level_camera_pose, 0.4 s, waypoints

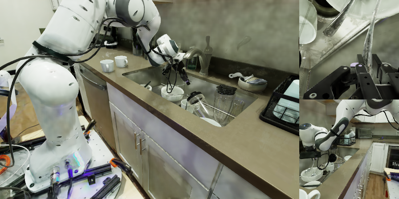R 265 393 915, 56 82 -10, 19 -1 98, 20. Camera 345, 0 50 87, 100 0 0
R566598479556582490519499598020

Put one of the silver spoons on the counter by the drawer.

R551584472554583490518501598000
